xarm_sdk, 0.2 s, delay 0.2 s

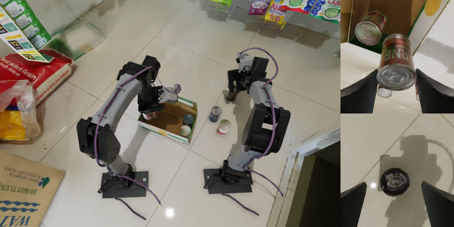R 421 -323 126, 73 8 -68, 15 -99 6, 82. L 272 113 183, 6 -20 -98, -100 0 -7, 53. Camera -158 19 900, 48 0 -88, -3 -100 -2
right.set_servo_cartesian([420.7, -322.9, 126.0, 175.2, -47.2, 12.4])
right.set_gripper_position(798)
left.set_servo_cartesian([272.0, 112.7, 183.2, -176.2, -11.4, -91.0])
left.set_gripper_position(515)

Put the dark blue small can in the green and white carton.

right.set_servo_cartesian([421.3, -323.8, 100.0, 178.1, -44.2, 10.2])
right.set_gripper_position(805)
left.set_servo_cartesian([276.3, 110.1, 158.5, -180.8, -9.4, -90.2])
left.set_gripper_position(386)
